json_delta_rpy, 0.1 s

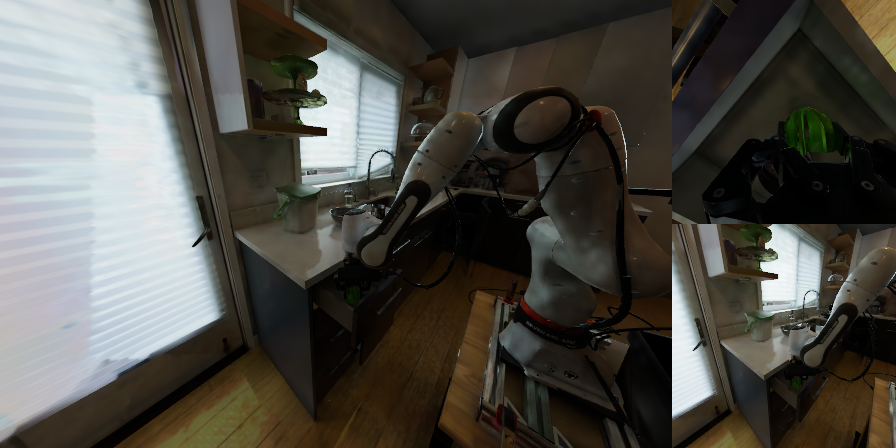R 501 183 -107, 0 -3 -100, 74 67 -2, 57. Camera 159 659 413, 63 -69 -36, -74 -68 1

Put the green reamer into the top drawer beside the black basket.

{"arm": {"position": {"x": -0.3, "y": -0.2, "z": -2.1}, "rotation": {"roll": -0.2, "pitch": 0.2, "yaw": 0.2}, "grip": 0.20}}
